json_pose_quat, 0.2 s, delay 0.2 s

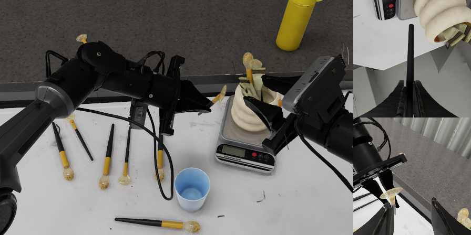R 334 -148 326, 75 61 -26, 66 -70 27, 37. L 392 -71 223, 6 -84 -54, 91 -18 37, 6. Camera 8 -8 717, 59 -2 -81, -4 -100 0
{"right": {"position": [0.334, -0.148, 0.326], "rotation": [0.120, -0.705, -0.368, -0.595], "gripper": 0.037}, "left": {"position": [0.392, -0.071, 0.223], "rotation": [0.414, 0.731, 0.488, -0.237], "gripper": 0.006}}

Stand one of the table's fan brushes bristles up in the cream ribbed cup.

{"right": {"position": [0.327, -0.132, 0.322], "rotation": [0.162, -0.698, -0.382, -0.584], "gripper": 0.038}, "left": {"position": [0.379, -0.085, 0.254], "rotation": [0.441, 0.697, 0.483, -0.294], "gripper": 0.000}}
